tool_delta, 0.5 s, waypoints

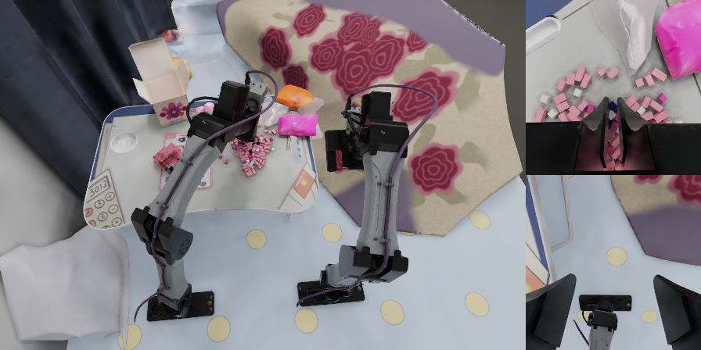R 215 675 410, -5 89 45, 100 2 6, 87. L -40 682 540, 36 65 67, 89 -2 -46, 10. Camera 702, -1 87 50, 100 2 0

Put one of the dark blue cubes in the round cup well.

R500500500 L540424405518527489494
